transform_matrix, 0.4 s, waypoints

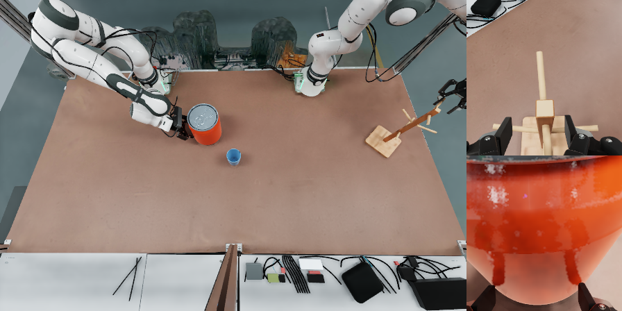R 335 -234 64, -5 68 -73, 100 9 2, 89. L 380 935 347, 44 -48 -76, -73 -69 1, 60. Camera 854 33 1067, -34 -2 -94, 0 100 -2
right matrix: -0.084 0.995 -0.048 0.335 0.728 0.094 0.679 -0.234 0.680 0.022 -0.733 0.064; gripper: 0.089
left matrix: 0.525 -0.726 0.444 0.380 -0.547 -0.687 -0.478 0.935 0.652 0.008 -0.758 0.347; gripper: 0.060

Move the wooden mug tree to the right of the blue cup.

right matrix: -0.077 0.995 -0.063 0.331 0.710 0.099 0.697 -0.145 0.700 0.009 -0.714 0.063
left matrix: 0.512 -0.727 0.458 0.393 -0.541 -0.687 -0.485 0.910 0.667 0.001 -0.745 0.326
